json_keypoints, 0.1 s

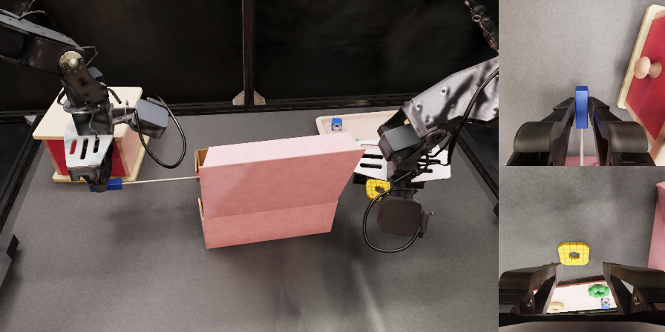R 144 -197 48, 43 -9 -90, 21 98 0, 49. L 154 252 70, 0 0 -100, 100 8 0, 14. Camera -314 55 530, 73 -6 -69, -8 -100 0
{"right": {"points": [92.7, -186.4, 156.5, 136.6, -231.3, 48.6, 150.9, -163.6, 48.4]}, "left": {"points": [154.0, 251.6, 189.7, 171.2, 253.4, 69.7, 137.5, 250.8, 69.6]}}

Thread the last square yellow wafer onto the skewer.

{"right": {"points": [99.5, -192.3, 154.9, 142.3, -242.6, 46.9, 158.9, -163.9, 46.8]}, "left": {"points": [154.1, 251.5, 189.6, 164.3, 252.9, 69.6, 144.4, 251.4, 69.6]}}
